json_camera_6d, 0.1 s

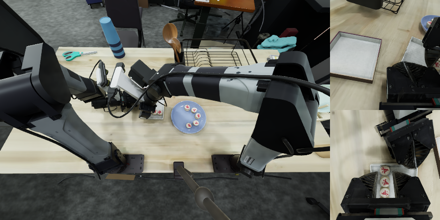R -107 -5 526, -43 34 84, 5 -92 39, 34. L -120 -65 567, 90 -16 42, 36 80 -48, 0. Camera 525, 2 -40 -92
{"right": {"position": [-0.107, -0.005, 0.526], "rotation": [-0.902, -0.209, -0.378, 0.048, -0.918, 0.393], "gripper": 0.034}, "left": {"position": [-0.120, -0.065, 0.567], "rotation": [0.257, -0.579, -0.774, 0.364, 0.800, -0.478], "gripper": 0.000}}

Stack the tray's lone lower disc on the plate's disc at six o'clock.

{"right": {"position": [-0.106, -0.004, 0.528], "rotation": [-0.904, -0.209, -0.372, 0.049, -0.917, 0.397], "gripper": 0.033}, "left": {"position": [-0.121, -0.059, 0.570], "rotation": [0.273, -0.594, -0.757, 0.366, 0.792, -0.489], "gripper": 0.000}}
